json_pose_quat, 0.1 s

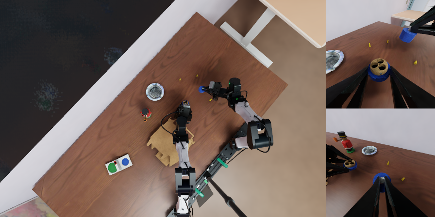R 368 -373 138, 85 35 -39, 39 -92 3, 11. L 391 -231 93, 44 -80 -41, -86 -50 6, 42. Camera 358 -5 1345, 10 -9 -99, -75 -66 -1
{"right": {"position": [0.368, -0.373, 0.138], "rotation": [0.096, -0.816, -0.175, -0.542], "gripper": 0.011}, "left": {"position": [0.391, -0.231, 0.093], "rotation": [0.292, 0.734, -0.406, 0.460], "gripper": 0.042}}

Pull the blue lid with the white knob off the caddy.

{"right": {"position": [0.360, -0.407, 0.099], "rotation": [0.073, -0.846, -0.098, -0.520], "gripper": 0.000}, "left": {"position": [0.412, -0.260, 0.081], "rotation": [0.251, 0.753, -0.365, 0.487], "gripper": 0.031}}
